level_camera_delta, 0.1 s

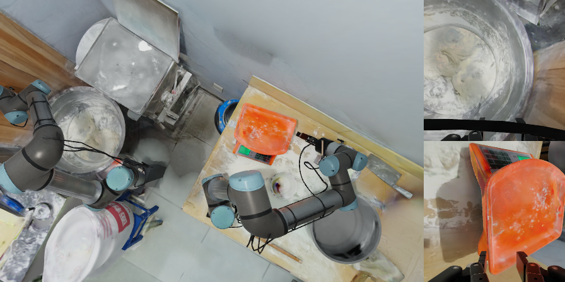R 448 1252 132, -49 76 43, -75 -62 25, 42. L -974 1369 291, -8 100 -5, -100 -8 1, 42. Camera 1458, 0 100 8, 100 0 0

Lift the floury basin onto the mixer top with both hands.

R500500500500500500499 L422579432500492500501
